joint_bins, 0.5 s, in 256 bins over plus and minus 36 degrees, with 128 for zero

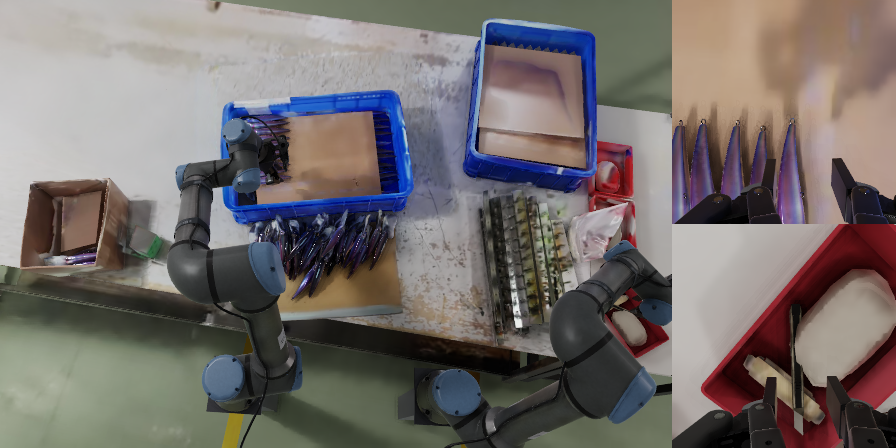R joints -141 -118 -93 -60 90 56, 293 -883 92, 0 1 -100, -95 31 0, 35. L joints -78 -113 -95 -60 73 90, 650 232 136, 9 -28 -96, -98 -20 -4, 40. Camera -122 2 1629, 38 2 -93, 6 -100 0

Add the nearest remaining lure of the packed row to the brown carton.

128 128 128 128 128 128 102 122 121 125 140 128 121 114
